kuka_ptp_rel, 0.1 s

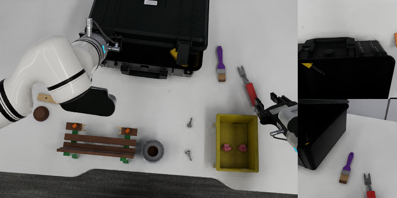R joints -7 115 -89 -82 54 43 -50, 390 -258 91, 64 28 -71, 41 -91 1, 36. L joints -52 -100 121 89 -26 -82 123, 467 129 207, 53 -2 -85, 2 100 0, 32. Camera 156 3 975, 23 2 -97, 10 -99 0

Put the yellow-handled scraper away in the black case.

R: GRIP(35.6)
L: PTP_REL {A1 2.03, A2 -0.36, A3 1.28, A4 1.24, A5 2.49, A6 1.27, A7 -0.97}
L: GRIP(0.0)
